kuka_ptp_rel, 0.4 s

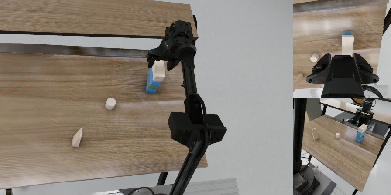R joints -5 25 -23 1 88 -3, 401 -38 156, -1 0 -100, -8 -100 0, 51. Camera -2 249 797, 40 -31 -86, -13 -95 28

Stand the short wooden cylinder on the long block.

PTP_REL {A1 6.97, A2 -5.74, A3 13.32, A4 -0.03, A5 -8.03, A6 1.64}
GRIP(51.8)
